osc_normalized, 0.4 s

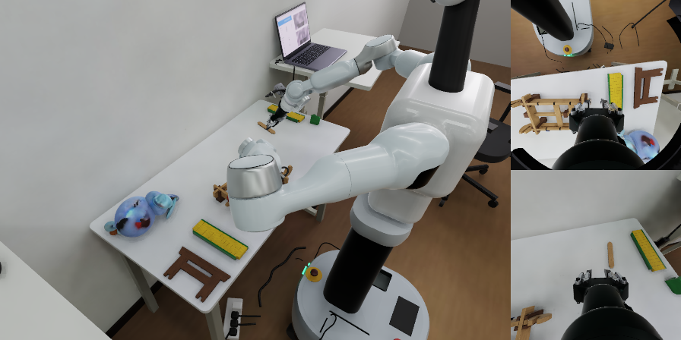R 644 -313 85, 48 -13 -87, -26 -96 0, 42. L 429 223 118, 24 -3 -97, 14 99 1, 31. Camera -2 800 962, 41 -62 -67, -84 -55 0

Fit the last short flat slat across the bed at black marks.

[0.112, -0.238, -0.052, 0.005, -0.001, -0.015, -0.01, 0.000, 0.000, 0.000, 0.000, 0.000, 0.000, 0.25]
